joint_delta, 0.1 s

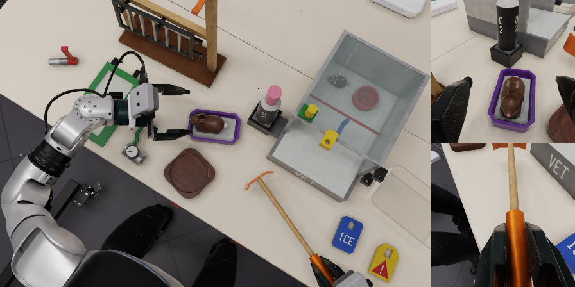R joints 18 -74 -9 -1 48 -6 67, 207 -224 78, 36 79 -50, 90 -43 -1, 17. L joints -14 49 0 -5 -38 19 -48, 322 142 104, 58 -77 -26, -80 -60 0, 77. Camera 145 -36 849, 20 12 -97, 52 -85 0

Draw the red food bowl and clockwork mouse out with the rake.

R722398180377566670470483 L500500500500500500500499
